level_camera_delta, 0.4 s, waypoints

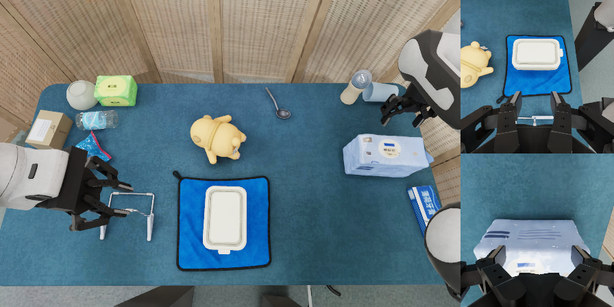R 499 695 363, -2 96 -29, 100 0 -5, 85. L -217 529 104, 52 86 -1, -2 0 -100, 38. Camera 849, 0 93 36, 100 0 0

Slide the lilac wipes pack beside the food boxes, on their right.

R501499501500500500501 L528490500500501475501
